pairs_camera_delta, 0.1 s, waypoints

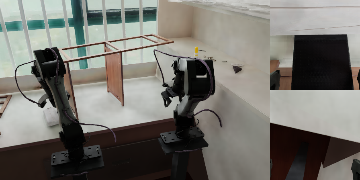R 200 66 1160, -11 76 65, 89 -22 41, 89. L -411 84 1237, 28 77 58, -51 -39 77, 89. Camera 728, 0 -88 -48

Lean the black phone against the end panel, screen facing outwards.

R: position x=+0 y=+0 z=+0 rotation rx=-0.2 ry=+0.0 rz=+0.0 grip=+1 | L: position x=-10 y=-49 z=-35 rotation rx=+0.9 ry=-0.3 rz=-0.2 grip=+1
